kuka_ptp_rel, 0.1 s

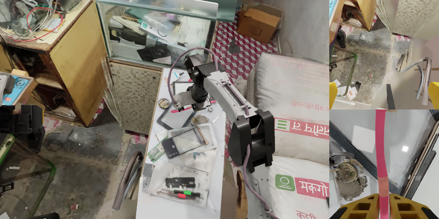R joints 21 140 123 -71 2 -87, 457 -143 54, 6 0 -100, 95 30 6, 8. L joints 13 76 99 -85 6 11, 269 352 332, 49 1 -87, 1 -100 0, 94. Camera 42 -14 839, 45 0 -89, 2 -100 2

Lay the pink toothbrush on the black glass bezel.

R: GRIP(3.1)
